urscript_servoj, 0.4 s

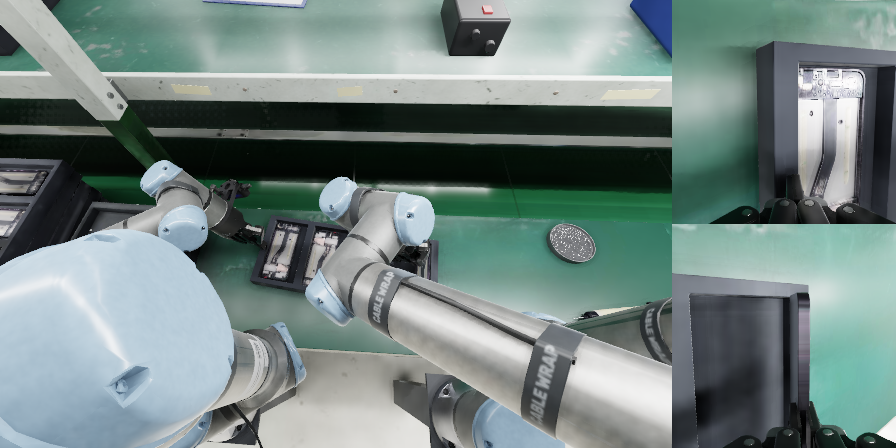R joints -34 -92 -124 -90 74 68, 323 -164 102, -8 -61 -79, -9 -78 62, 7. L joints -57 -90 -135 -62 71 42, 371 244 50, -5 -42 -91, -11 -90 42, 0. Camera 80 -2 762, 45 6 -89, 6 -100 -3
servoj([-0.5906, -1.6056, -2.1577, -1.5634, 1.2876, 1.1857]) # right
rq_move(235) # right
servoj([-1.0031, -1.5630, -2.3609, -1.0783, 1.2387, 0.7379]) # left
rq_move(255) # left

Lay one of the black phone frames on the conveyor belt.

servoj([-0.7312, -1.8592, -1.8798, -1.6245, 1.1299, 1.0562]) # right
rq_move(254) # right
rq_move(254) # left
